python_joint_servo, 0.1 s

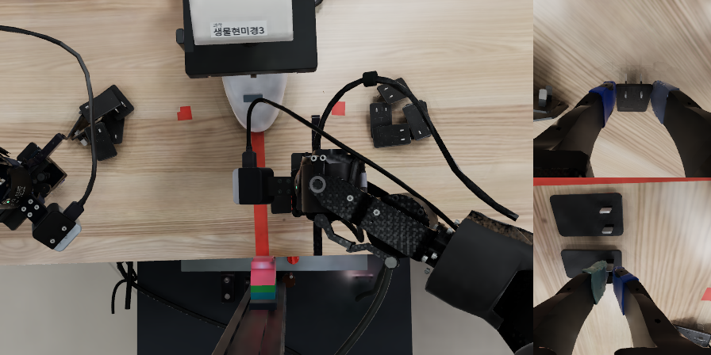R joints 21 26 -67 84 14 29 -54, 182 -65 23, 4 6 -100, 100 -1 4, 5. L joints -31 -59 75 73 55 -35 -22, 185 297 22, 0 1 -100, -72 70 1, 29. Camera 154 -29 714, 6 3 -100, -2 -100 -3
right.servo_j([0.364, 0.457, -1.166, 1.462, 0.247, 0.498, -0.951])
right.gripper.move(0.005)
left.servo_j([-0.547, -1.037, 1.303, 1.279, 0.968, -0.613, -0.378])
left.gripper.move(0.029)

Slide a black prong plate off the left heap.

right.servo_j([0.364, 0.457, -1.166, 1.461, 0.247, 0.496, -0.949])
right.gripper.move(0.004)
left.servo_j([-0.547, -1.036, 1.303, 1.278, 0.968, -0.613, -0.380])
left.gripper.move(0.026)
